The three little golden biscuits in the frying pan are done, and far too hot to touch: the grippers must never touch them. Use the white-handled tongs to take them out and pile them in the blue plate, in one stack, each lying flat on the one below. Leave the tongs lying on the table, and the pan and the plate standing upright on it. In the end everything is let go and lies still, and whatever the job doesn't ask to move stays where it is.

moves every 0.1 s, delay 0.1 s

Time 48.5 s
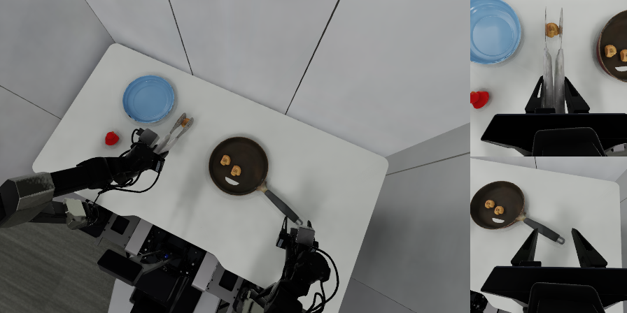C577 R551703252518557580598499479066 L438714312532577555586500450037

L442495541501494499490
L441495541501494499490
L444501539500494500490
L447506537500494500490
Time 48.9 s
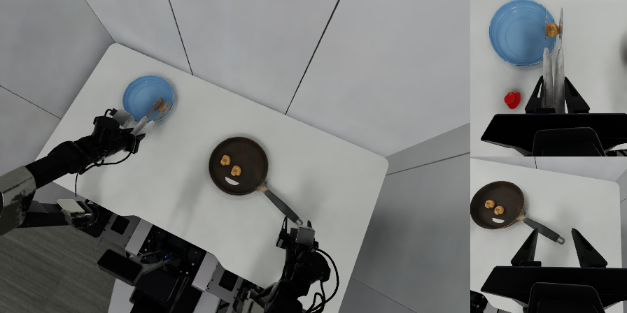C577 R551703252518557580598499479066 L417713326530577556588500453037

L463515525500495500490
L476521515499496501490
L491516505
L495507502
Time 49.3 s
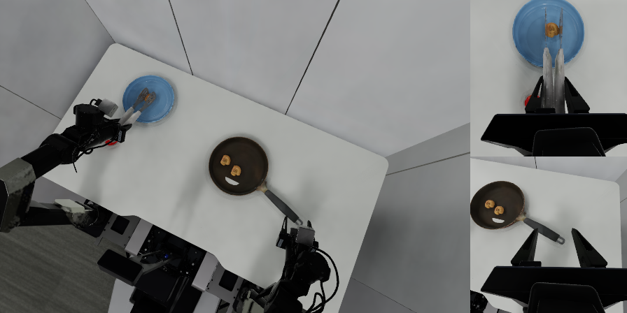C577 R551703252518557580598499479066 L407719333527578556590500456037

L498501501
L499499502
L499498502
L499499501
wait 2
